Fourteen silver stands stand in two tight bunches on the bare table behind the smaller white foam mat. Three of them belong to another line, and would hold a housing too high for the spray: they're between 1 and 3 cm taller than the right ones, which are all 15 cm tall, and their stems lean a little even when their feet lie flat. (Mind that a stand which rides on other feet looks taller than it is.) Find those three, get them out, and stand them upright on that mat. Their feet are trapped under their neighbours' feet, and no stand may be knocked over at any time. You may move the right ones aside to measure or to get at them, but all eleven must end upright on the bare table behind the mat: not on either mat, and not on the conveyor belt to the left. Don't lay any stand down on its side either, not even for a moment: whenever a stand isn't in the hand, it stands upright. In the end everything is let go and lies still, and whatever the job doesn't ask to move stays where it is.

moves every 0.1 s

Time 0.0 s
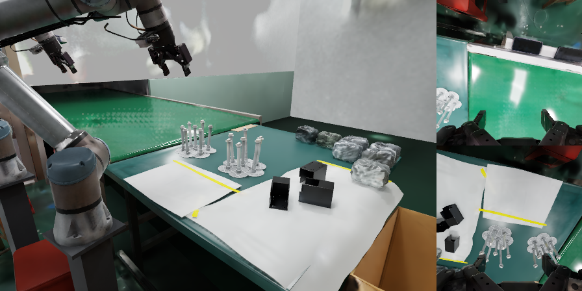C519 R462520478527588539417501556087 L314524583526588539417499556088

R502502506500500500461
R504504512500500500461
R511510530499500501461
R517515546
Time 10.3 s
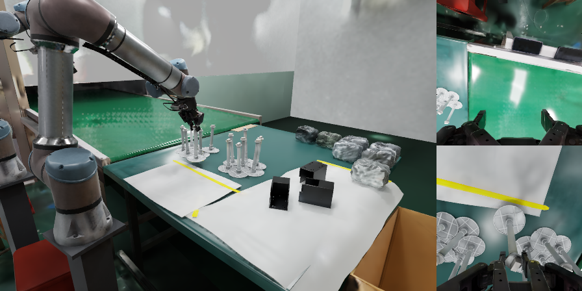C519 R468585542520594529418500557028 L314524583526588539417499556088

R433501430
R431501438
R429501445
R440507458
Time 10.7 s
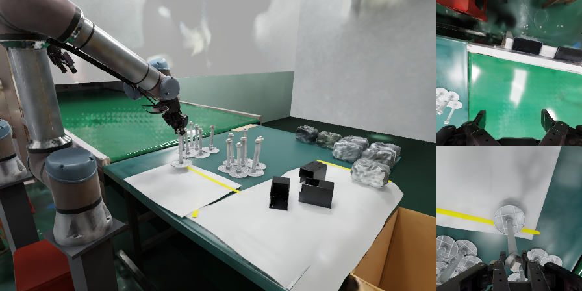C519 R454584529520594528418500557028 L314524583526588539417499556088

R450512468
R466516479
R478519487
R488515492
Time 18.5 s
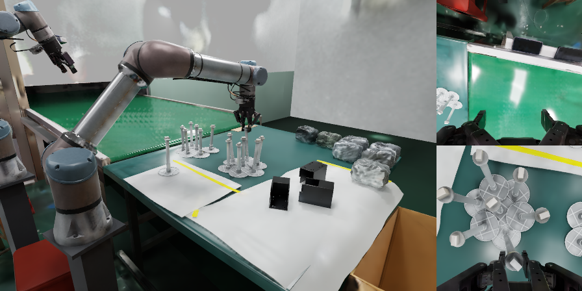C519 R532590557501600502418499557029 L314524583526588539417499556088

R513500542
R511491537
R509481531
R499478524
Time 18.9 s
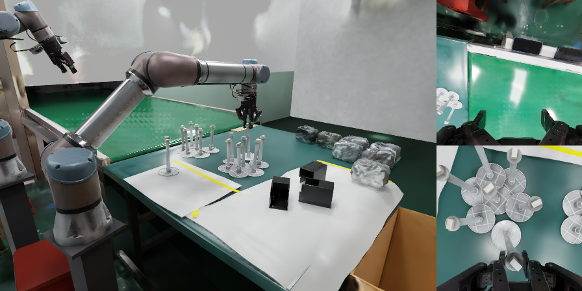C519 R535588566501600503418499557029 L314524583526588539417499556088

R490477518
R468484515
R449490514
R430494514
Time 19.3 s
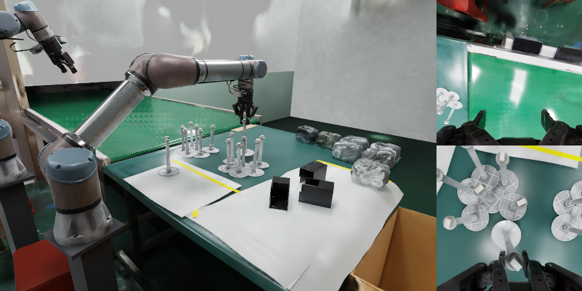C519 R529584571501600503418499557029 L314524583526588539417499556088

R416495515
R410498501
R408499486499500500490
R413500465
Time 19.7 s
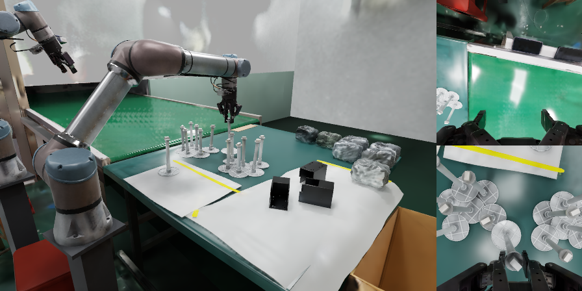C519 R508583572501600502418499557029 L314524583526588539417499556088

R419500448
R429501433
R437501422
R444501415499500500490
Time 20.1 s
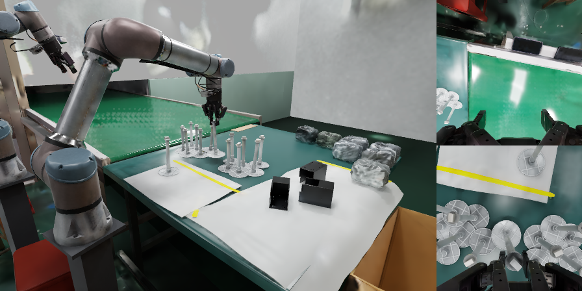C519 R492583560500600502418499557029 L314524583526588539417499556088

R448501411
R450501409
R451501409
R452502408499500501490
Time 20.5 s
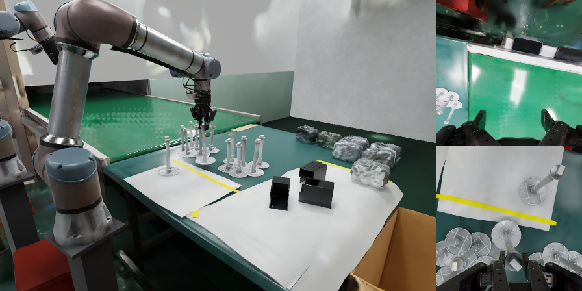C519 R478582536500600501418500557029 L314524583526588539417499556088

R452502408
R454502411
R455502413
R462506427
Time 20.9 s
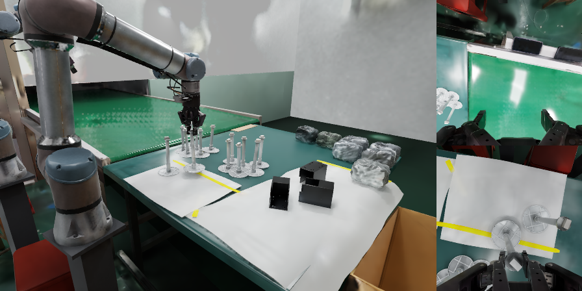C519 R467583515500600500418499557029 L314524583526588539417499556088

R468511441
R478516459
R486520474
R492516485
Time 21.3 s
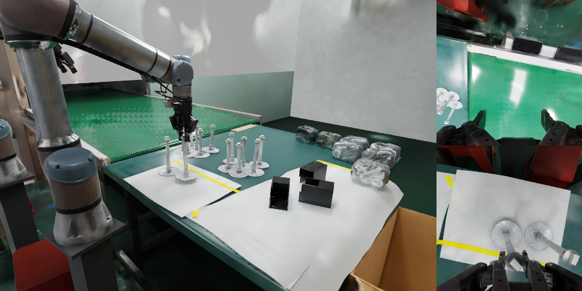C519 R461586504499600500418499557029 L314524583526588539417499556088

R496511492
R498507496
R499503498
R500502499
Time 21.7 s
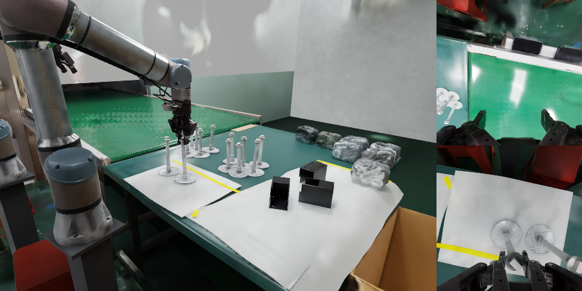C519 R460588502499600500418499557029 L314524583526588539417499556088

hold
hold
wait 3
R500500500499500500520
R500500500499500500520
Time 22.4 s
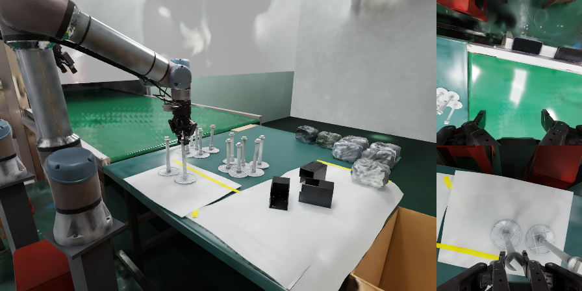C519 R460588502500600500418499557029 L314524583526588539417499556088

R500492500499500500520
R499485501499500500520
R504472502500500500519
R509461503
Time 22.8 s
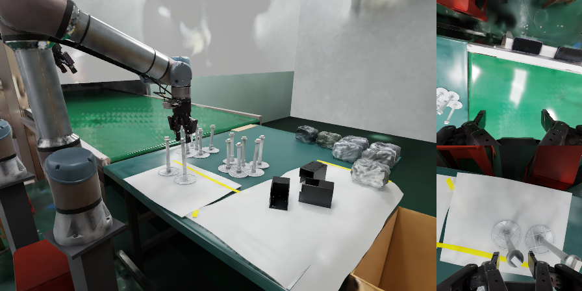C519 R460585502499600499418500557049 L314524583526588539417499556088

R529465506
R547471510
R570482514
R588490518
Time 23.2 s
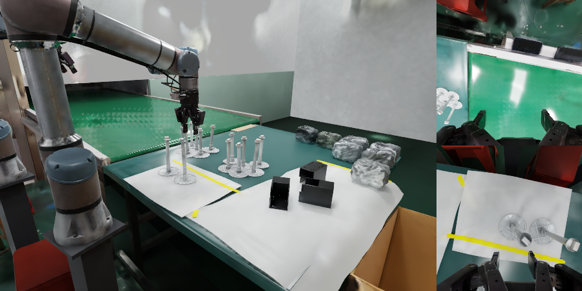C519 R468578504500600500418500557049 L314524583526588539417499556088

R601496521
R609499522
R613505523
R615510523
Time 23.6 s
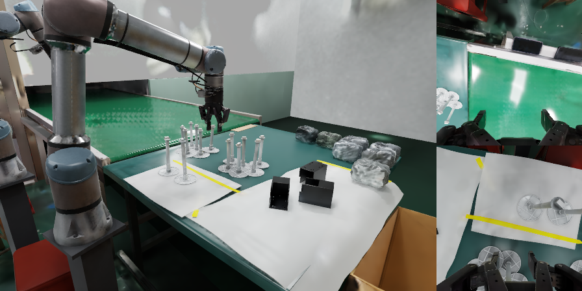C519 R495577510500600500418500557049 L314524583526588539417499556088

R615516523
R615520522
R608521521
R601521519
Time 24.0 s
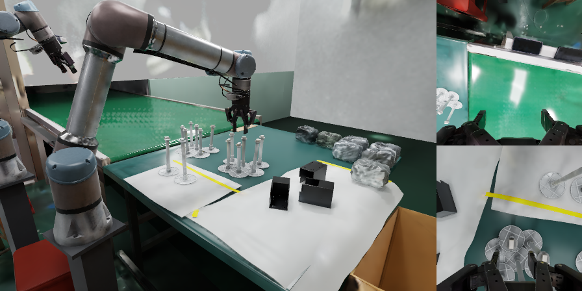C519 R523581515500600500418500557049 L314524583526588539417499556088

R581518515
R563514512
R540510507
R524506504
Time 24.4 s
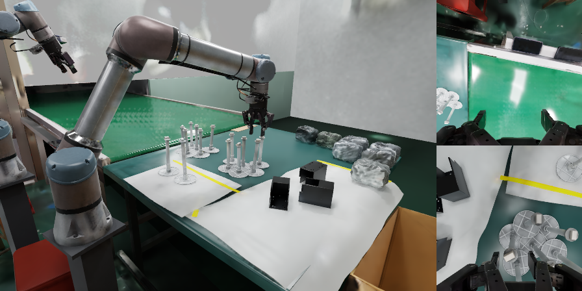C519 R538584518500600500418500557049 L314524583526588539417499556088

R513504502
R506502501
R503501500
hold
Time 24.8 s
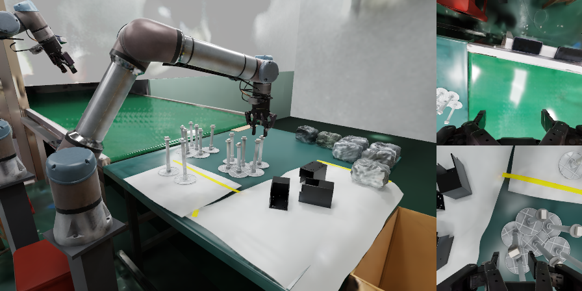C519 R541585518500600500418500557049 L314524583526588539417499556088

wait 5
R499505500
R498509501
R497519501
R497528501
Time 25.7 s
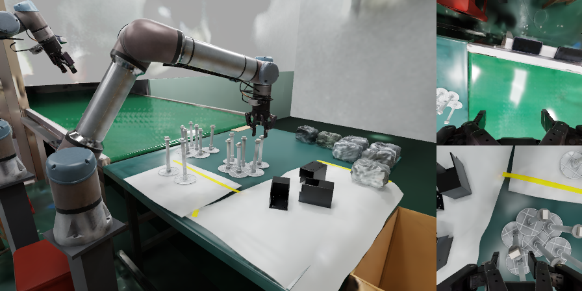C519 R542586518500600500418500557049 L314524583526588539417499556088

R497530501
R497528501
R498521501
R499514501
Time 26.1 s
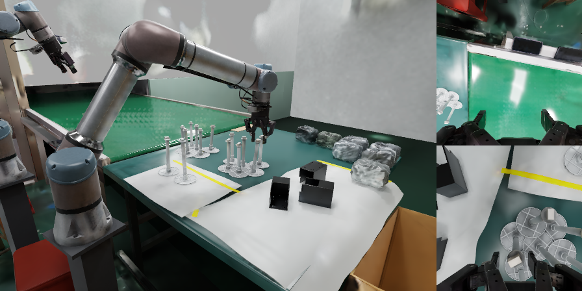C519 R541593518500600500418500557049 L314524583526588539417499556088

R499508501
R499504501
R499502501
hold
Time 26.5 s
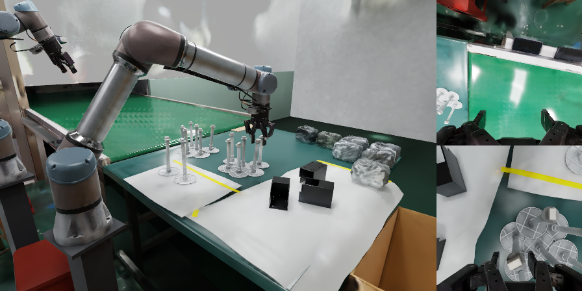C519 R541595518500600500418500557049 L314524583526588539417499556088

hold
hold
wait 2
R500500500500500500460
R501500500500500500460
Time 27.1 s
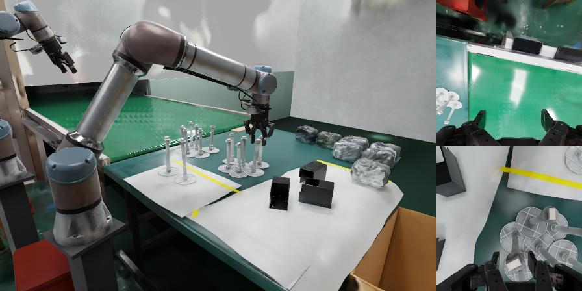C519 R541595519500600500418500557049 L314524583526588539417499556088

R500500500500500500460
hold
R503499496498500499462
R505498493497500497472
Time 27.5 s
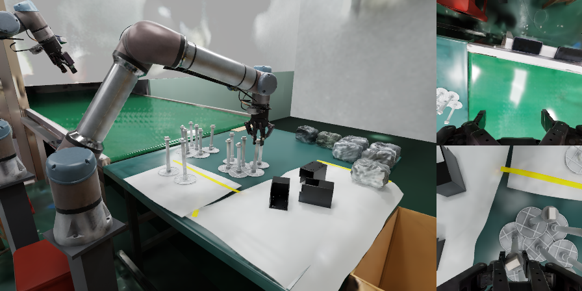C519 R541595518500600500418500557029 L314524583526588539417499556088

R511497486497500497472
R516497480497500498472
R519493476
R521489473
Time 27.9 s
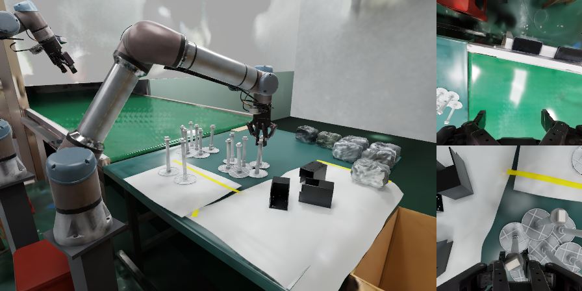C519 R544594514501600497418503557029 L314524583526588539417499556088

R522489472
R522490471
R519484473
R515478474
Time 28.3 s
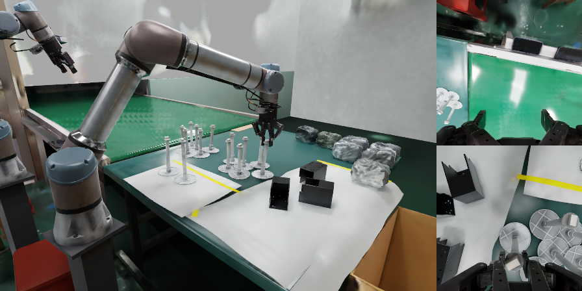C519 R549592508501600497418503557029 L314524583526588539417499556088

R499478473
R484481472
R462486465501500500490
R444492459
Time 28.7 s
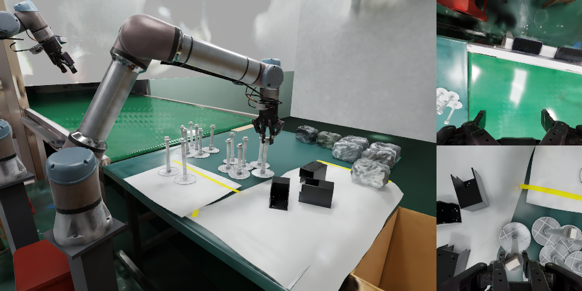C519 R547588502501600497418503557029 L314524583526588539417499556088

R430495455
R421497453
R414499456502500500490
R410500459
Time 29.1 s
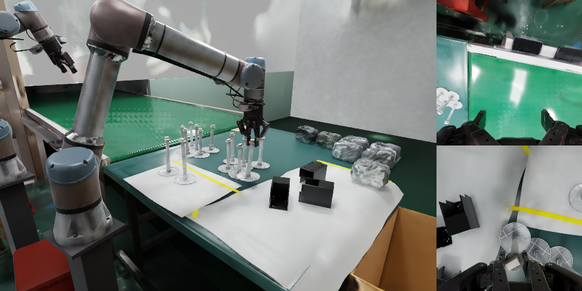C519 R527587491501600498418502557029 L314524583526588539417499556088

R407500464
R406500467501500501490
R407500470
R410501471501500501490
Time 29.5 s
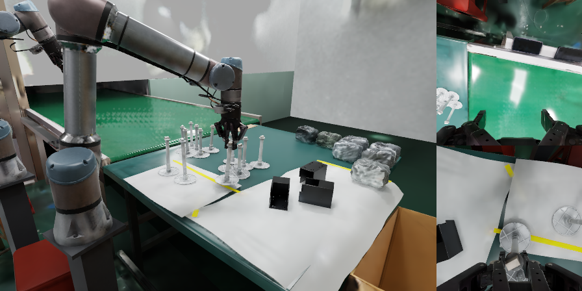C519 R508587483500600499418501557029 L314524583526588539417499556088

R424506477
R439511481
R458515487
R473518492
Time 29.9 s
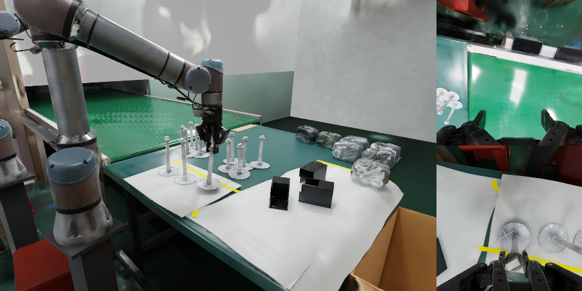C519 R489589478500600499418500557029 L314524583526588539417499556088

R485514496
R492510498
R496506499
R498503500
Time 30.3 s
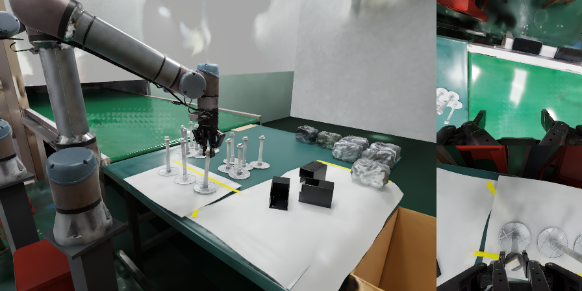C519 R487592477500600499418500557029 L314524583526588539417499556088

R499501500
hold
hold
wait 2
R500499500500500500520
